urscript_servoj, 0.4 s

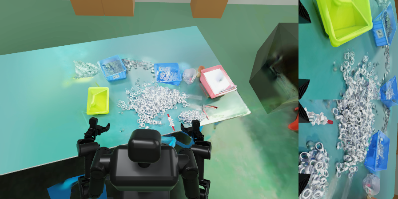R joints 28 -13 -28 -153 -6 64 36, 371 -326 124, 82 21 -54, 27 -96 3, 87. L joints 25 15 30 -154 3 70 -41, 369 330 122, 79 -22 -58, -28 -96 -2, 94. Camera -158 -9 1345, 52 -1 -86, 1 -100 2
servoj([0.4804, -0.2185, -0.4915, -2.6711, -0.0970, 1.1137, 0.6356]) # right
rq_move(20) # right
servoj([0.4317, 0.2551, 0.5204, -2.6877, 0.0459, 1.2175, -0.7078]) # left
rq_move(0) # left

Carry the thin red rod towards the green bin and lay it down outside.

servoj([0.7199, -0.1625, -0.2853, -2.5806, -0.1097, 0.7206, 0.4283]) # right
rq_move(143) # right
